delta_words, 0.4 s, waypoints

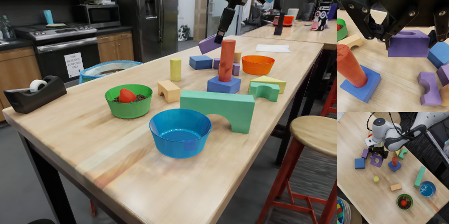R 164 129 729, -28 96 4, 23 3 97, 71. Camera 262, -1 48 88, 100 1 0

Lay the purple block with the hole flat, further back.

R left 31 down 52 away 1 tipaway 5 ccw 5 tipleft 20 close 40
